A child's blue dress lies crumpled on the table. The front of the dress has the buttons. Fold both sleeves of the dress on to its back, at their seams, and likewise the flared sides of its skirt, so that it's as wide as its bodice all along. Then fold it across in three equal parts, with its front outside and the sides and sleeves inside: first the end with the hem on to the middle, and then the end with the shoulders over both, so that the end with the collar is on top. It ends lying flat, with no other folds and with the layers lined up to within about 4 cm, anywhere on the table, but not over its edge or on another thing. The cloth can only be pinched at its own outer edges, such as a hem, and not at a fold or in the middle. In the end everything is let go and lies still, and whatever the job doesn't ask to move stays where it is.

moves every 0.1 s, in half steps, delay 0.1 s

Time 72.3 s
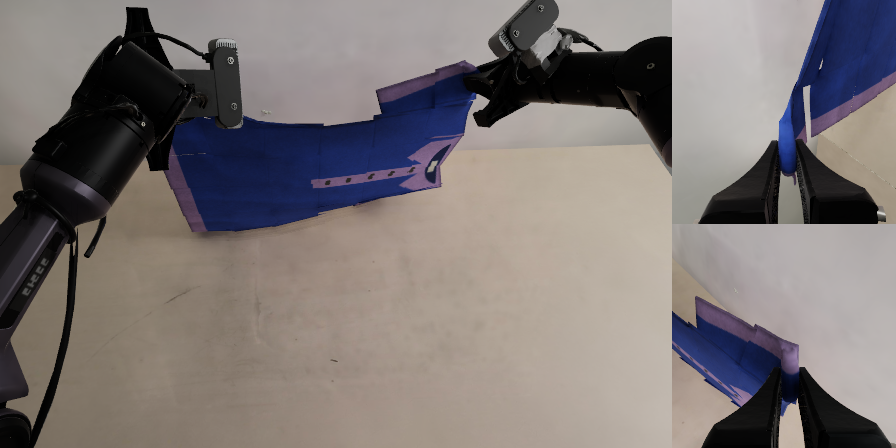C553 R549596382448550569568475569012 L445586361468556576502581441012

R513528431492502501500 L513542427490500497500
R513514453 L509530447494500497500
R513508451500504502500 L510526445494502497500
R514510441500504500500 L509528435496504500500
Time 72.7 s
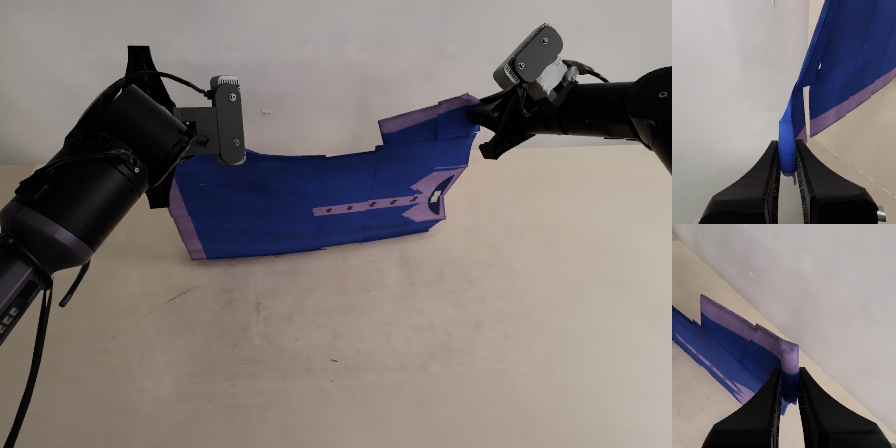C553 R550602372447554565567480571012 L446591351469560574503578438012

R515514427500504500500 L510532421496506500500
R511506447 L508524442
R513508449502504500500 L510524443498504498500
R514514441500504500500 L510528437496506498500
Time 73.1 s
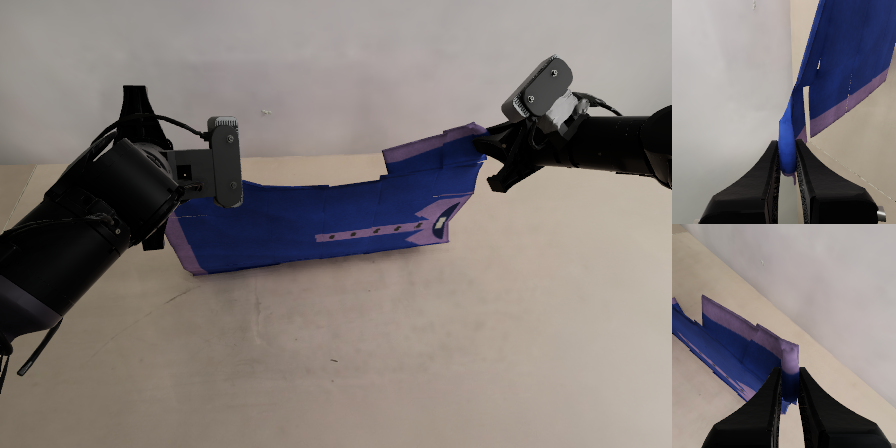C553 R551606361448556564567481572012 L447595340471562573501577436012

R515520429498504500500 L512534423494506497500
R511512451 L508526444496504498500
R511518455500504500500 L505536446492502495500
R511528451498504500500 L506548444487502493500
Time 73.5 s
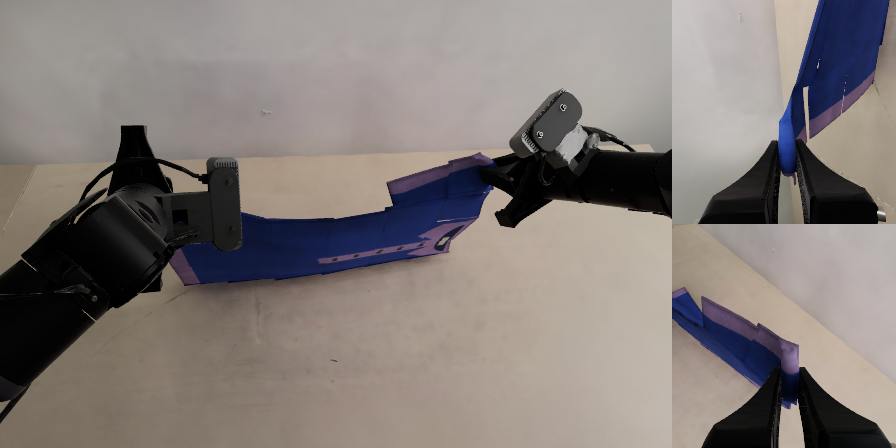C553 R552610350448559562567483572012 L449599330475563573501576435012

R514538443496504500500 L507560434483502490500
R510526459 L507548448485500490500
R510526459498502500500 L508552444485500490500
R511530453498504500500 L508558439483500488500
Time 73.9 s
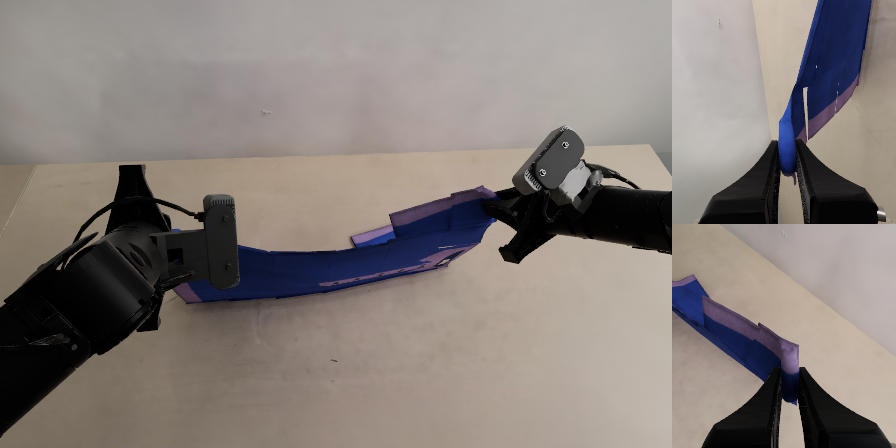C553 R553616341448561560567486573012 L449606322478569569503571430012

R512540443496504498500 L509566429481500488500
R510528461 L507550446485500490500
R510530461496502498500 L507552446483498490500
R513536455496504500500 L508558440481498490500
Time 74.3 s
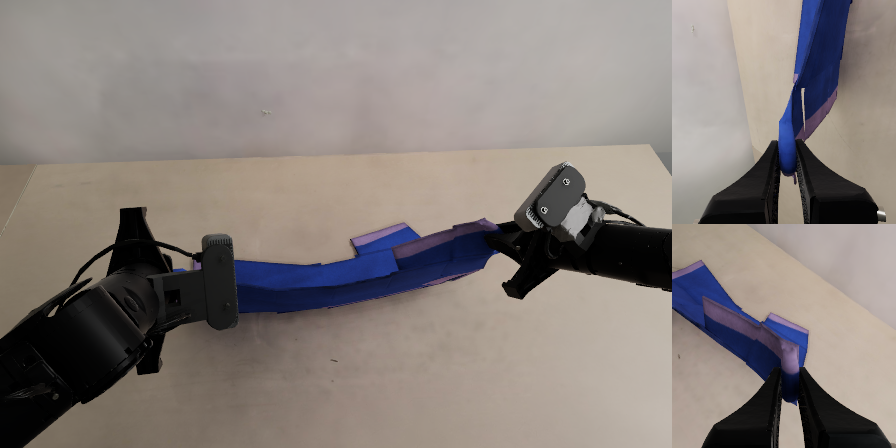C553 R553623332449564557567488573012 L450614313482575564507566425012

R512544443494504499500 L509568429479498488500
R510552443490502499500 L507576428471494489500
R509556449486502499500 L507578432467490491500
R508548461488502499500 L506568442469490493500
